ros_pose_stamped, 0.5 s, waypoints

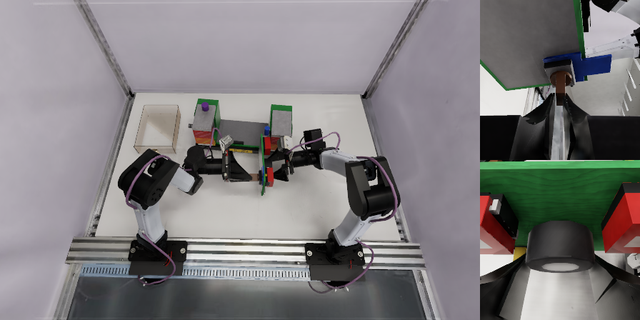R 292 -85 90, -3 96 -27, 100 4 1, 66. L 230 -5 144, 3 -100 0, -21 -1 98, 10. Camera -173 12 956, 50 1 -87, 2 -100 -1
right_pose: {position: {x: 0.2922, y: -0.0849, z: 0.0904}, orientation: {x: -0.550, y: -0.575, z: -0.423, w: 0.433}}
right_gripper: {position: 0.0660}
left_pose: {position: {x: 0.2298, y: -0.0053, z: 0.1441}, orientation: {x: 0.705, y: -0.065, z: 0.088, w: 0.701}}
left_gripper: {position: 0.0097}

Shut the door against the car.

right_pose: {position: {x: 0.2922, y: -0.0849, z: 0.0904}, orientation: {x: -0.551, y: -0.574, z: -0.421, w: 0.435}}
right_gripper: {position: 0.0251}
left_pose: {position: {x: 0.2309, y: -0.0058, z: 0.1430}, orientation: {x: 0.675, y: -0.225, z: 0.253, w: 0.656}}
left_gripper: {position: 0.0000}
